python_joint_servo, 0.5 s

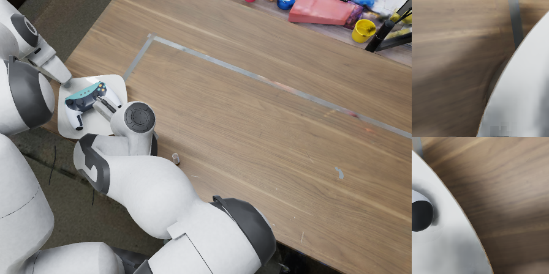R joints 60 47 1 -95 37 168 84, 391 388 75, 10 46 -88, -21 -85 -48, 15. L joints 37 40 9 -97 -22 109 116, 447 624 80, -12 -47 -88, -21 -85 48, 12. Camera 139 -5 1010, 33 15 -93, 42 -91 0
right.servo_j([1.040, 0.826, 0.017, -1.659, 0.641, 2.923, 1.470])
right.gripper.move(0.015)
left.servo_j([0.639, 0.703, 0.157, -1.689, -0.378, 1.911, 2.019])
left.gripper.move(0.012)

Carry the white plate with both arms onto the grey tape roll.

right.servo_j([1.047, 0.832, 0.011, -1.655, 0.642, 2.932, 1.471])
right.gripper.move(0.033)
left.servo_j([0.640, 0.704, 0.156, -1.689, -0.378, 1.913, 2.020])
left.gripper.move(0.034)
